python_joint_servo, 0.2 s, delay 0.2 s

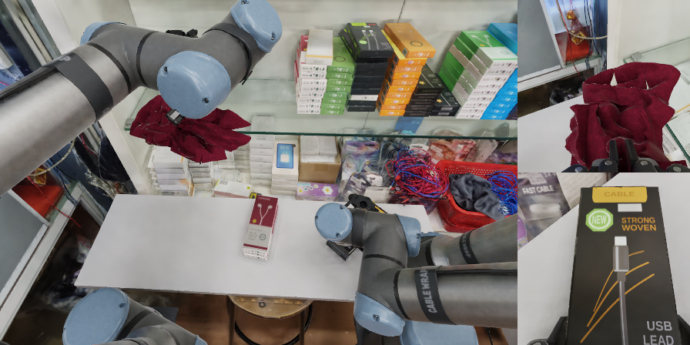R joints -19 -70 -158 -57 62 121, 294 -251 23, 36 -38 -85, -72 -69 0, 88. L joints -112 -75 -104 -91 132 -89, 369 205 393, 26 61 -74, 92 -39 0, 11. Camera -119 -6 773, 66 4 -75, 4 -100 -2
right.servo_j([-0.340, -1.227, -2.759, -0.994, 1.085, 2.104])
right.gripper.move(0.088)
left.servo_j([-1.962, -1.303, -1.814, -1.588, 2.302, -1.556])
left.gripper.move(0.011)

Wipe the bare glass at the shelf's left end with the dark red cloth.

left.servo_j([-1.923, -1.364, -1.808, -1.459, 2.303, -1.460])
left.gripper.move(0.000)
